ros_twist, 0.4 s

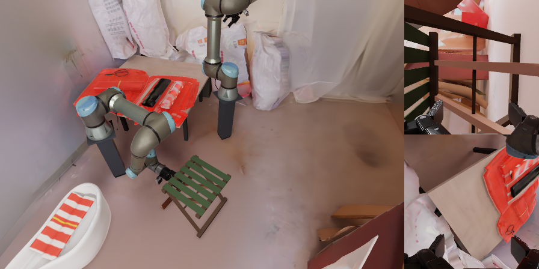R 392 -627 777, 15 66 -74, -36 73 58, 87. L -403 81 155, -88 -47 -1, 0 1 -100, 88. Camera -1121 272 1372, 63 -29 -72, -42 -91 -1

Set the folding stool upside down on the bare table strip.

right_twist: {linear: {x: 0.000, y: 0.000, z: 0.000}, angular: {x: 0.00, y: 0.00, z: 0.00}}
right_gripper: {position: 0.088}
left_twist: {linear: {x: -0.027, y: -0.015, z: 0.000}, angular: {x: 0.00, y: 0.00, z: 0.00}}
left_gripper: {position: 0.047}
